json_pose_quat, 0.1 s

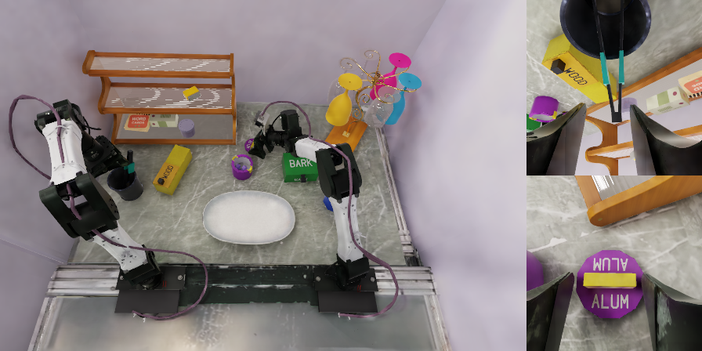R 510 -7 36, 31 86 -40, 94 -34 1, 69. L 329 420 182, 9 -7 -99, 70 71 1, 44. Camera -156 5 976, 48 -4 -87, 0 -100 5
{"right": {"position": [0.510, -0.007, 0.036], "rotation": [0.312, -0.683, -0.483, -0.450], "gripper": 0.069}, "left": {"position": [0.329, 0.420, 0.182], "rotation": [0.055, 0.378, 0.924, -0.015], "gripper": 0.044}}

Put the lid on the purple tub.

{"right": {"gripper": 0.066}, "left": {"position": [0.329, 0.418, 0.185], "rotation": [0.061, 0.389, 0.919, -0.014], "gripper": 0.048}}
